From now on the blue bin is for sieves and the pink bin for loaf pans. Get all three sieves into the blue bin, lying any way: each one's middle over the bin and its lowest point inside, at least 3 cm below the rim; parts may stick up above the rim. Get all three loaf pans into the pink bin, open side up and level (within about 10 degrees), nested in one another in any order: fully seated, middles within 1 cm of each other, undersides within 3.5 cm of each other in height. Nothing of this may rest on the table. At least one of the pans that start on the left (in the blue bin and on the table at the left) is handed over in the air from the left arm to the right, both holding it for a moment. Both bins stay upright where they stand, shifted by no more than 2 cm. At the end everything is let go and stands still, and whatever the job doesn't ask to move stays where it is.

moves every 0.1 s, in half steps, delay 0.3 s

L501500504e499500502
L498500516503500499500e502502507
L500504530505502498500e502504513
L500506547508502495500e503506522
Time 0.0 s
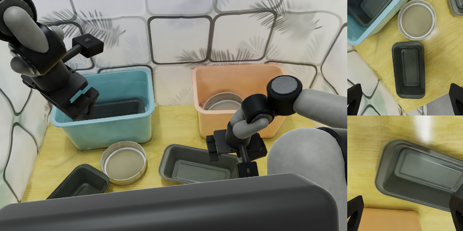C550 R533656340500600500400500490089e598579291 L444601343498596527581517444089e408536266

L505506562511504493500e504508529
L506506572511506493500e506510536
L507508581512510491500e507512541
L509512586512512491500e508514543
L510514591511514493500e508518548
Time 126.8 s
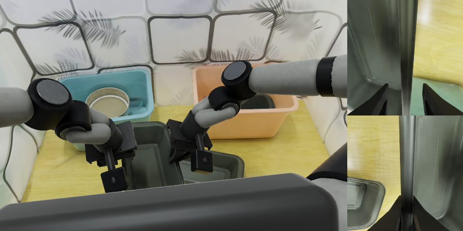C550 R494643333452585476415449489008e577557306 L466633330512598515404515476034e414534268

R556476520507534486492
R558472523509536486492 L501500496
R559472524509538486492 L501500496
R560472522509538486492 L499500496
R559472524509538486492 L501500496
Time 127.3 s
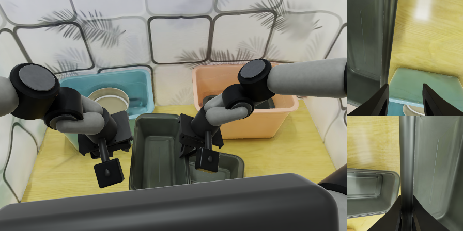C550 R502639335455589489411456504008e581551298 L465626330512598517404516476034e414532263

R559472526507538488492
R557478531506538489492
R555482537504538489492
R549488546502538490492
R545492552500540494492
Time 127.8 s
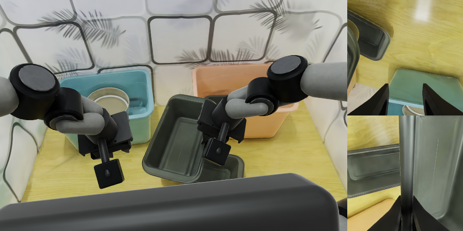C550 R515633341465593507412465530008e586544284 L465627329512598516404516476034e414532263

R546498561499542496492
R543498569499540496492
R538498571497538497492
R533502567496538499492
R519502541498524499492
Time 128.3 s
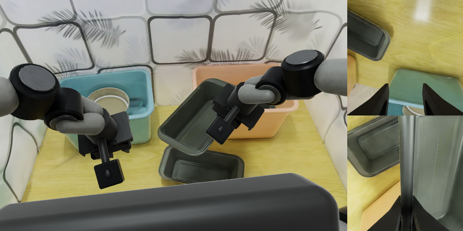C550 R527632353476595517425470559008e587543281 L465627329512598516404516476034e414532263

R520502539499524497492
R525500554497532497492
R523494549501524498492
R522498544498522499492
R526502552496532499492
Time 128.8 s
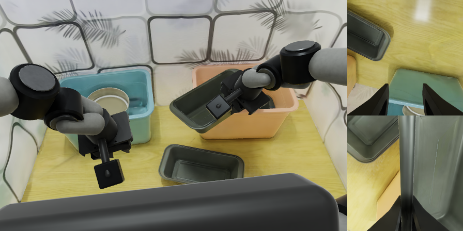C550 R533633364481596520441473576008e585545286 L465627329512598516404516476034e414532263

R524498545499524497492
R519498541499522497492
R523500553496532499492
R520496545501524498492
R517498536498520499492
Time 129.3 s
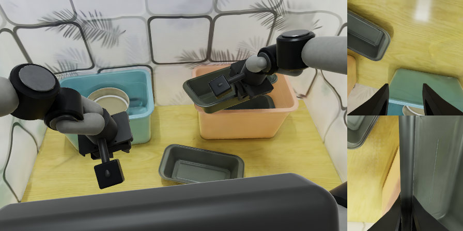C550 R541633377489597522462476589008e583547293 L465627329512598516404516476034e414532263

R518500538498522499492
R523498547499526497492
R512500526498514499492
R505498521500510500492
R507496522500512500492
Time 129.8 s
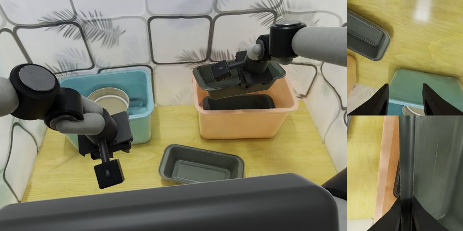C550 R546634388495597522482478596008e580550300 L466627329512598516404516476034e414532263

R513494524500514500492
R510494520500512500492
R507496515500510500492
R504496512500508500492
R504496512500506500492
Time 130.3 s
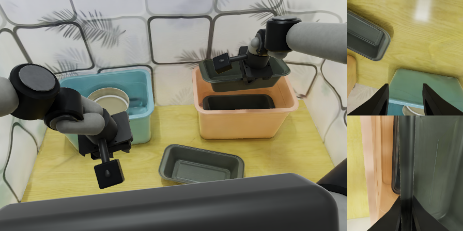C550 R549634393498598521492479597008e577551304 L466627329512598516404516476034e414532263

R506494513500506500492
R506494513500508500492
R506494513500508500492
R503494510
R501496504
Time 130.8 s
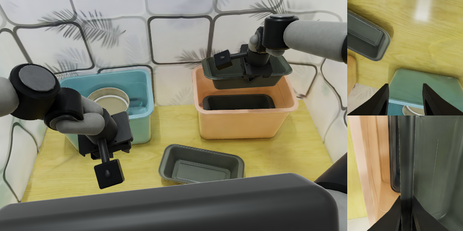C550 R550635395500598521497479598008e576553305 L466627329512598516404516476034e414532263

R501494503
R501494503
R501494503
R501494503
R499494502
R501496503
hold
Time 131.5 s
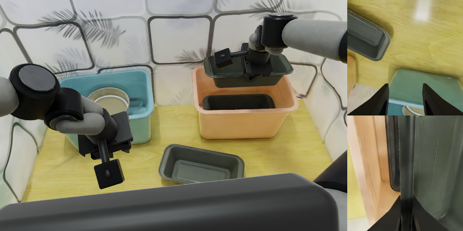C550 R551635396500598521499479598008e575553307 L466627329512598516404516476034e414532263

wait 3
R500528506491498501492
R500558511481498500492
R494582511477496500492
R487562500483494500492
R485556499489494500492
R492560504489496500492
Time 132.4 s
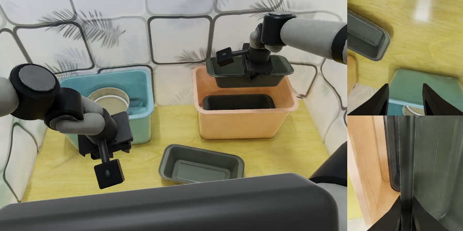C550 R553640399501599514501486599008e573557310 L466627329512598516404516476034e414532263

R497578503487498500492
R492564493489498500492
R488558491493496502492
R491558495496496501492
R496552494
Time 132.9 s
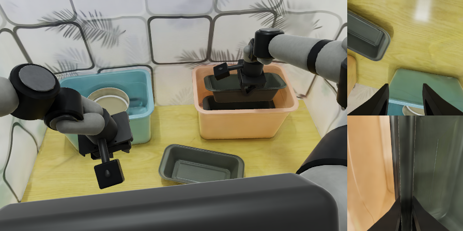C550 R552655399501600503501497600008e568566317 L466627329512598516404516476034e414532263

R493554491494496500492
R494544498
R494540500497498501492
R495536496
R494528498
